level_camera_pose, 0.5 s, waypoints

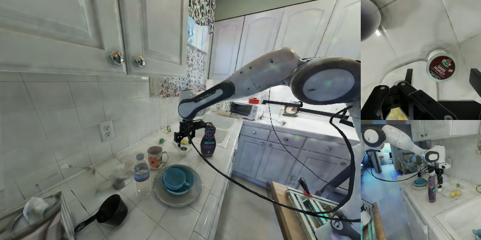R 40 400 637, 1 100 0, -85 1 -52, 79. Camera 471, 1 34 94, 100 -3 0
R510600409501600500415501448079

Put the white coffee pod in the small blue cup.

R509606408500600500415500447079
